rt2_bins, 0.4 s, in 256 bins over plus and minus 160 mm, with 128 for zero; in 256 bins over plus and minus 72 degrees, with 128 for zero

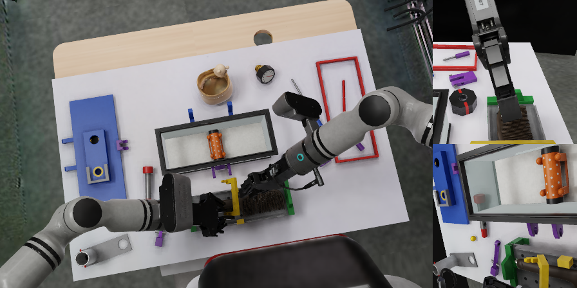R 195 -41 143, -25 64 -73, -12 -77 -63, 20. L 159 9 107, -12 -76 -64, -99 10 7, 9. Camera 155 35 984, 18 -3 -98, -17 -98 0

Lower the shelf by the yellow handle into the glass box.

0 128 138 116 128 128 128 180 128 128 128 128 128 128 255
